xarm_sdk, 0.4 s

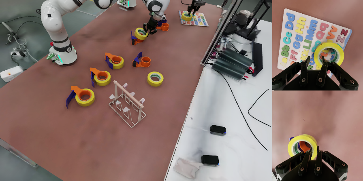R 432 30 70, -28 -8 -96, 93 20 -30, 22. L 687 693 48, -1 2 -100, -76 -65 -1, 52. Camera 851 -1134 873, -22 55 -80, 89 45 6
right.set_servo_cartesian([431.8, 30.2, 69.8, -162.8, 1.1, 102.6])
right.set_gripper_position(206)
left.set_servo_cartesian([687.1, 692.9, 48.1, -179.7, 1.2, -49.1])
left.set_gripper_position(498)

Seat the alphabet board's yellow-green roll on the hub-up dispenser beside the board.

right.set_servo_cartesian([427.1, 33.2, 64.2, -163.4, 0.5, 102.4])
right.set_gripper_position(4)
left.set_servo_cartesian([691.0, 686.9, 45.6, -180.3, 0.4, -47.8])
left.set_gripper_position(454)
